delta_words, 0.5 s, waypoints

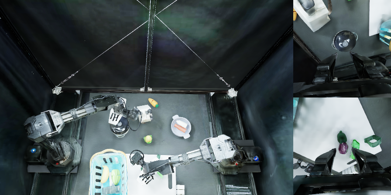R 66 1173 116, 3 100 0, 68 -2 74, 53. L -119 1061 402, 0 100 0, -29 0 -96, 40. Camera 1210, 4 89 45, 100 -4 0

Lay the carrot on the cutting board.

R right 10 up 40 away 60 tipaway 2 ccw 2 tipleft 6 open 1 L right 0 tipaway 0 open 1
